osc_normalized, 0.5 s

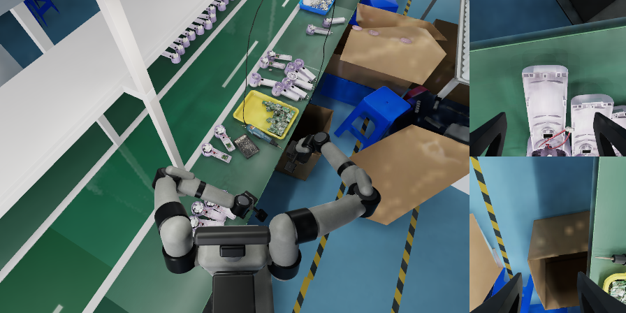R 438 -300 185, 8 -5 -100, 56 83 1, 42. L 242 -47 73, 6 8 -99, -79 62 0, 67. Camera -134 -6 1245, 49 -1 -87, -2 -100 0

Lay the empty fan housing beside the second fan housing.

[0.000, 0.000, 0.000, 0.000, 0.000, 0.000, 0.05, 0.000, -0.040, -0.108, 0.001, 0.005, 0.031, -0.49]
